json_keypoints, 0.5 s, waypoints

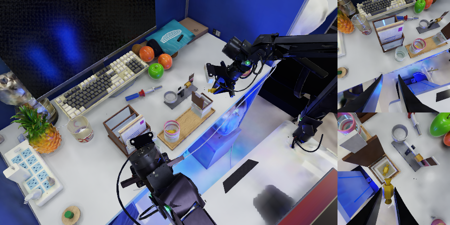R 332 -115 126, 30 38 -87, 83 -55 4, 21. L 225 278 187, 62 -16 -77, -24 -97 0, 31. Camera 18 368 766, 44 -35 -83, -62 -78 0
{"right": {"points": [296.7, -160.8, 231.0, 314.9, -103.2, 125.3, 349.3, -126.0, 126.9]}, "left": {"points": [150.5, 296.5, 279.6, 218.4, 253.0, 187.1, 230.9, 302.9, 187.1]}}

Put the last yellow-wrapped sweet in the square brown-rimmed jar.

{"right": {"points": [295.5, -134.3, 220.0, 331.4, -75.4, 120.8, 352.4, -94.8, 121.0]}, "left": {"points": [150.5, 296.5, 279.5, 218.4, 252.6, 187.0, 231.1, 303.3, 187.1]}}
